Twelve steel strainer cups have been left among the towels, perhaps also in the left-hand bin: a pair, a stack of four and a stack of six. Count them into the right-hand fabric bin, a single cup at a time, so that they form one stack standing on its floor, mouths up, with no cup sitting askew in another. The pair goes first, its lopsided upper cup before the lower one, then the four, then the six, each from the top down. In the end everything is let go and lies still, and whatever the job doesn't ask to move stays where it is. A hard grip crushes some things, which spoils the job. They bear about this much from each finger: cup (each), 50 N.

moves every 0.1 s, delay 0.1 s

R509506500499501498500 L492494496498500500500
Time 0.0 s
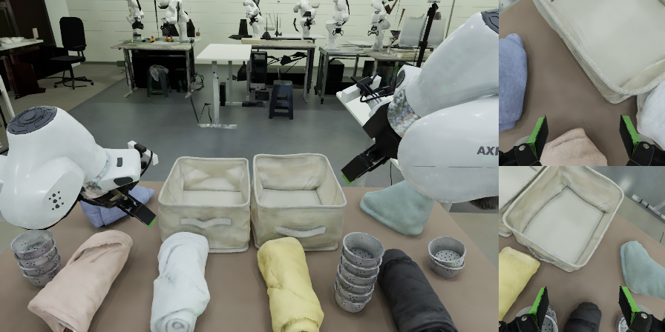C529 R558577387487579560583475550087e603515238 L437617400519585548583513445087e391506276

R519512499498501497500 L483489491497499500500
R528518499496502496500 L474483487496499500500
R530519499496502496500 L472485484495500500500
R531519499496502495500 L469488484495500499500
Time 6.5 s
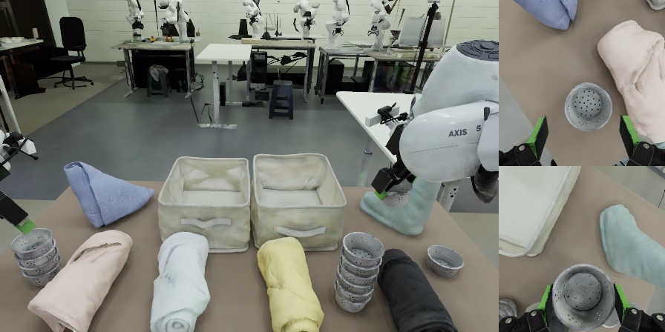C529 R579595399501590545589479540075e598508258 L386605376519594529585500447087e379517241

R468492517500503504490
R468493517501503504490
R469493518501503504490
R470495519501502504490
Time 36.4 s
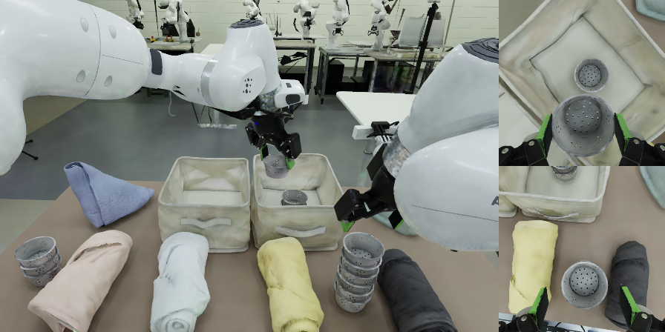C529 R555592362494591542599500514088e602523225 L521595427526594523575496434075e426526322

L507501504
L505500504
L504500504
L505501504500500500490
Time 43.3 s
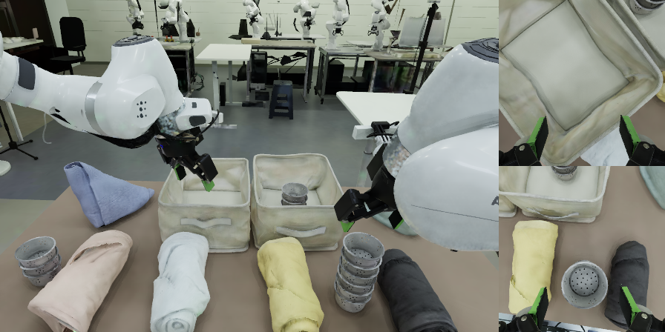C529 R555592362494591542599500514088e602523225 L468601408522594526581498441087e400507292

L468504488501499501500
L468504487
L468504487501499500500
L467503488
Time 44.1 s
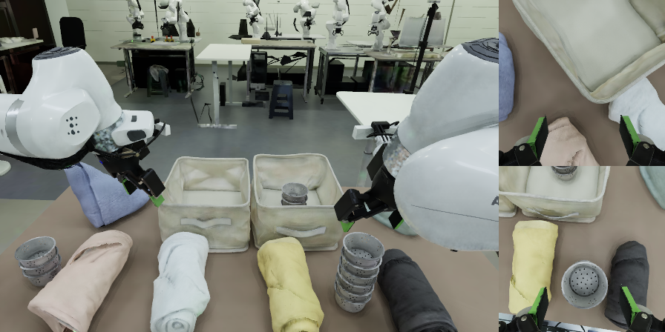C529 R555592362494591542599500514088e602523225 L440605397520594527583499444087e390506275

L467503488
L468504487500499500500
L467504488500498500500
L466503488
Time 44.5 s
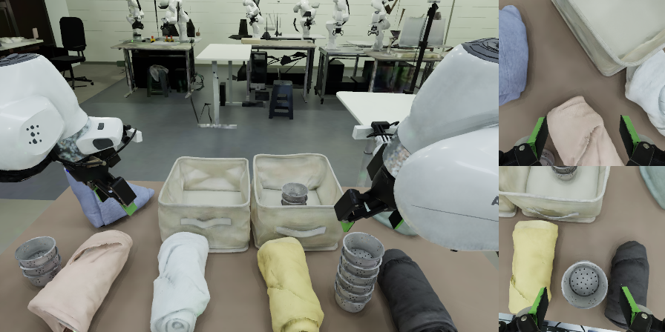C529 R555592362494591542599500514088e602523225 L426606392519594528584499446087e385508266

L468503487
L467503487500499500500
L467503487
L467503487
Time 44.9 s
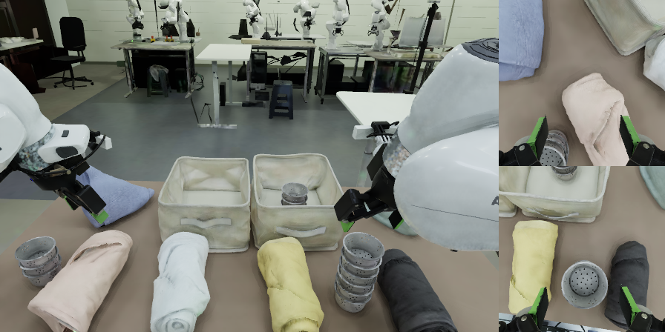C529 R555592362494591542599500514088e602523225 L413608387519594529585499447087e382510258

L467504487
L467505487
L470506488
L475505490
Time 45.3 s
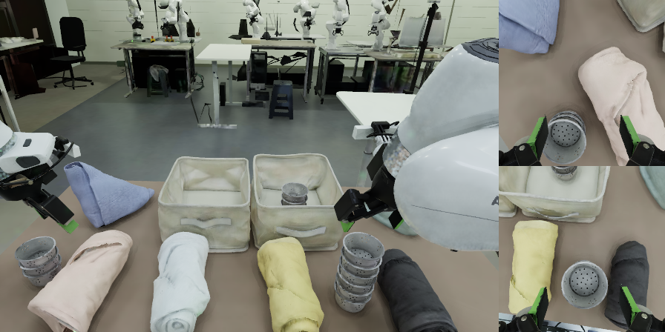C529 R555592362494591542599500514088e602523225 L400610381519594529585499447087e380512251

L480505493
L484506495
L488506496
L490506497
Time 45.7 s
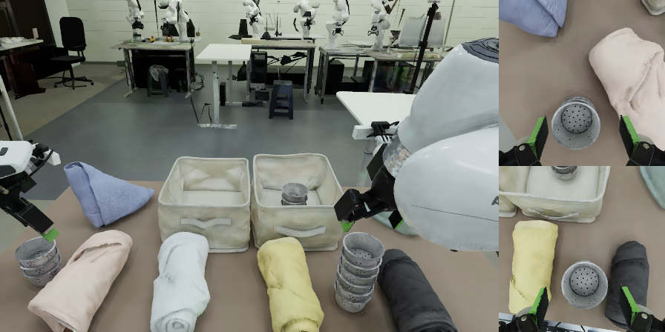C529 R555592362494591542599500514088e602523225 L393613379519594528585499447087e380513248

L492504498
L492503498
L493503498
L493503498
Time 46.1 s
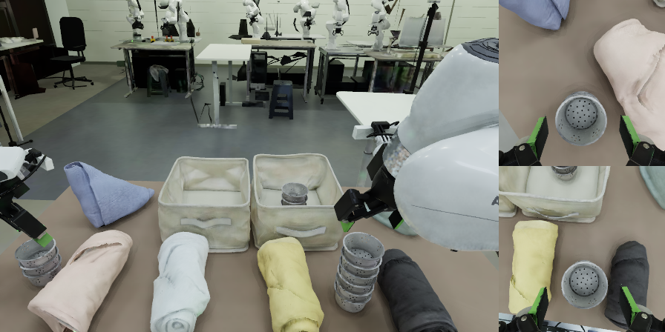C529 R555592362494591542599500514088e602523225 L390615377519594529585499447087e380514248

L495502499
L497502500
L498503500
L498502501
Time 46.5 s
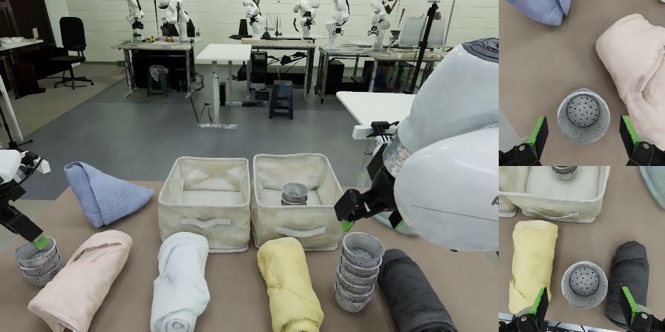C529 R555592362494591542599500514088e602523225 L389616377519594529585499447087e380514248

L498500501
L499499501
hold
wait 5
L500506501
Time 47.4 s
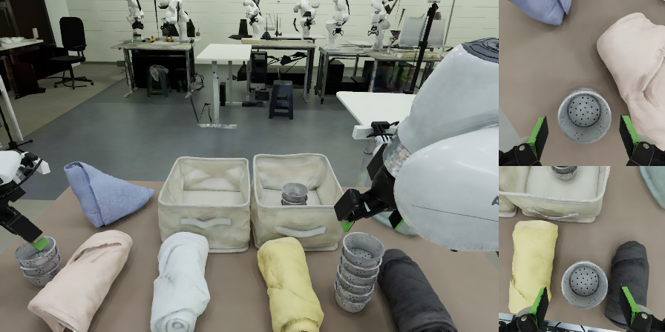C529 R555592362494591542599500514088e602523225 L389616377519594529585500447087e380513249

L500511501
L501513501
L501507500
L500504500
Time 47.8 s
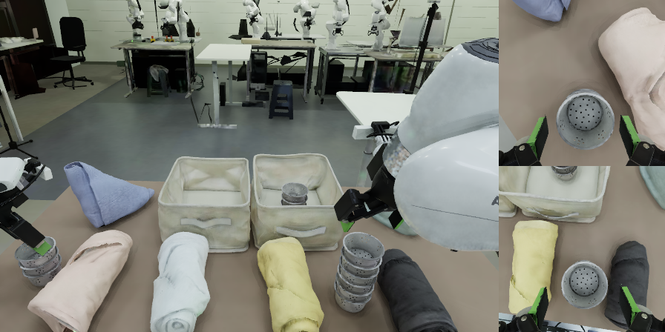C529 R555592362494591542599500514088e602523225 L389620377518594528585500447087e380512251

L500505500
L501508500
L501509500
L501507501
